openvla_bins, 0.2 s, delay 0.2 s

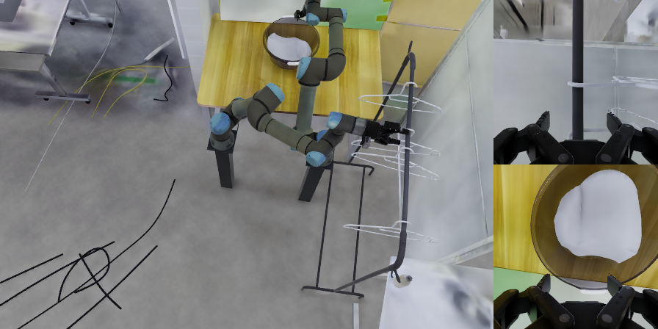R 362 -911 2496, -7 11 99, -99 9 -8, 88. L 658 -111 1657, 96 26 -9, -2 40 91, 88. Camera 2191, 0 -41 -91

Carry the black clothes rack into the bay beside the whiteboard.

128 128 128 128 128 128 255 110 123 130 128 128 128 255
